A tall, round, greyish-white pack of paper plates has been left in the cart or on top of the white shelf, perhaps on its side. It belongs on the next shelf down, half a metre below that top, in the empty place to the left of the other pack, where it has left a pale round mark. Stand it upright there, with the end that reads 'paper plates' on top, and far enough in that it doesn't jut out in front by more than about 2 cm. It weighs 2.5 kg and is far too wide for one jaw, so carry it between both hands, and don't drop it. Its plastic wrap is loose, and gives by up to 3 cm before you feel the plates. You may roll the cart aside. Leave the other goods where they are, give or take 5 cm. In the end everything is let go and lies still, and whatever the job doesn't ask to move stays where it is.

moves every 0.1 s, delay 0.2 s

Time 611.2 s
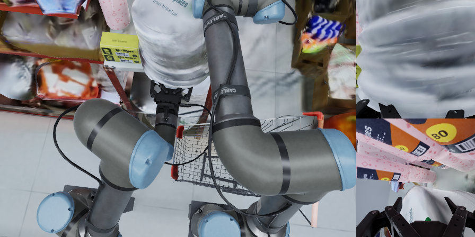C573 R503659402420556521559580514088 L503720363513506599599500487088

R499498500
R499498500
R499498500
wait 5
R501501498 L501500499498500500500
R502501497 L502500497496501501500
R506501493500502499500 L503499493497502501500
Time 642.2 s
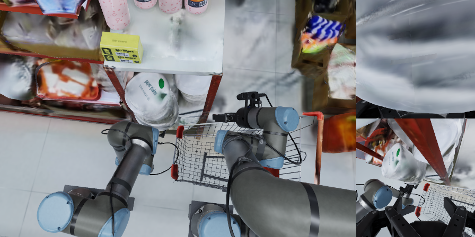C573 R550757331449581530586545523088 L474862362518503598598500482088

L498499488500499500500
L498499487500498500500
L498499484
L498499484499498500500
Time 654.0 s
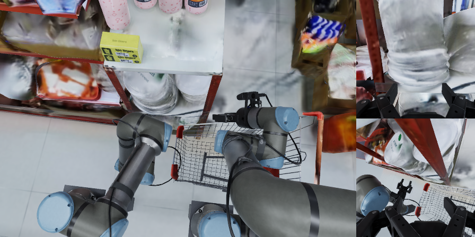C573 R550757331449581530586545523088 L470842349506510599600500494088

hold
hold
hold
hold
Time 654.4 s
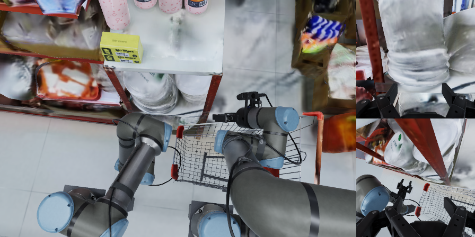C573 R550757331449581530586545523088 L470842349506510599600500494088

hold
hold
hold
hold
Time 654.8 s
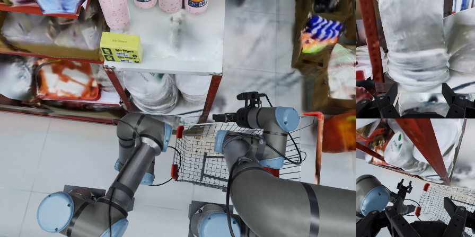C573 R550757331449581530586545523088 L470842349506510599600500494088

done
